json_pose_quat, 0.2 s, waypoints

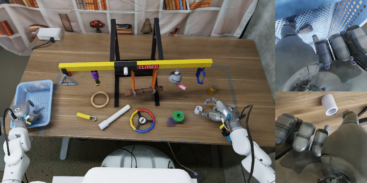R 443 -332 78, 31 52 -80, -85 53 1, 45, tips -59 -133 237, -57 -187 236, -27 -142 137, -6 -144 132, 16 -145 128. L 437 554 21, 31 4 -95, 69 68 25, 50, tips -53 139 228, -52 200 229, -21 153 128, -1 156 123, 20 157 118. Camera 0 -1 1015, 50 1 -87, 2 -100 0
{"right": {"position": [0.443, -0.332, 0.078], "rotation": [0.276, -0.460, 0.829, 0.160], "gripper": 0.045, "thumb": [-0.059, -0.133, 0.237], "index": [-0.057, -0.187, 0.236], "middle": [-0.027, -0.142, 0.137], "ring": [-0.006, -0.144, 0.132], "little": [0.016, -0.145, 0.128]}, "left": {"position": [0.437, 0.554, 0.021], "rotation": [0.134, 0.390, 0.908, 0.082], "gripper": 0.050, "thumb": [-0.053, 0.139, 0.228], "index": [-0.052, 0.200, 0.229], "middle": [-0.021, 0.153, 0.128], "ring": [-0.001, 0.156, 0.123], "little": [0.020, 0.157, 0.118]}}

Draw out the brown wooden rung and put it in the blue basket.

{"right": {"rotation": [0.273, -0.461, 0.829, 0.162], "gripper": 0.048, "thumb": [-0.059, -0.134, 0.237], "index": [-0.057, -0.186, 0.236]}, "left": {"position": [0.437, 0.553, 0.022], "rotation": [0.134, 0.393, 0.906, 0.081], "gripper": 0.056, "index": [-0.053, 0.201, 0.229], "middle": [-0.021, 0.153, 0.127]}}
